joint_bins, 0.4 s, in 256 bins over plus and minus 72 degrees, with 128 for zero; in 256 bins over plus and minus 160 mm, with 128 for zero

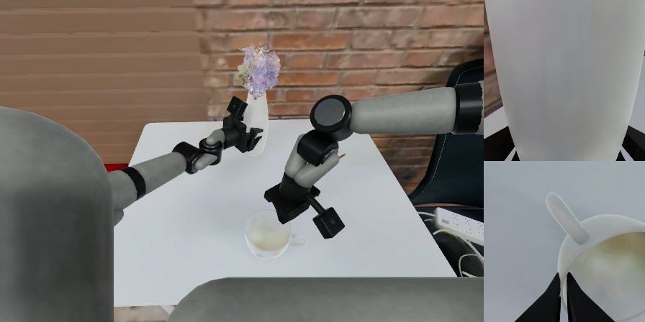R joints -71 36 -85 -105 -59 -56 -39, 343 -27 69, -8 11 -99, -61 78 14, 5. L joints -34 31 -51 -76 43 -13 -19, 637 22 98, 63 -76 -17, -77 -64 0, 58. Torso joints 569. Base. Camera 63 63 545, 69 1 -72, 0 -100 -1

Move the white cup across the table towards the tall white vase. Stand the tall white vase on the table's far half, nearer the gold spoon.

128 128 128 128 128 128 128 0 128 127 129 129 128 126 127 244 128 128 128 128
